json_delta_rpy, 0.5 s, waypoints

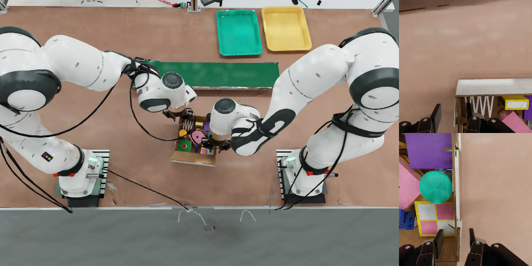R 51 -102 80, -17 2 -99, -13 -99 0, 40. L 205 70 83, 0 0 -100, -13 -99 0, 39. Camera -224 -12 1124, 33 -2 -95, -1 -100 1

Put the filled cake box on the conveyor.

{"right": {"position": {"x": -1.0, "y": -2.1, "z": -2.0}, "rotation": {"roll": 0.0, "pitch": -0.1, "yaw": 0.0}}, "left": {"position": {"x": 0.8, "y": -5.8, "z": -4.8}, "rotation": {"roll": -0.1, "pitch": 0.4, "yaw": 0.0}}}
